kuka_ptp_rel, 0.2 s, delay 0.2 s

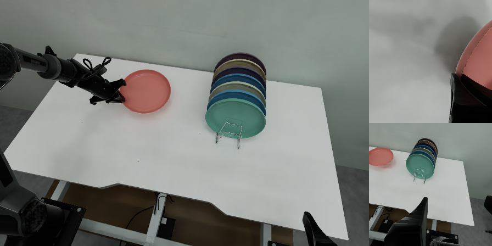R joints 0 0 -28 5 68 -12, 84 -280 321, 81 6 -59, 14 -99 9, 100. L joints 9 124 -67 -47 27 18, 427 277 74, 32 -31 -90, 42 -80 42, 5. Camera 22 -36 661, 50 9 -86, 17 -99 0

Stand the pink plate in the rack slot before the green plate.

L: PTP_REL {A1 -4.04, A2 -7.80, A3 7.30, A4 -6.70, A5 -4.78, A6 9.81}
L: GRIP(0.0)
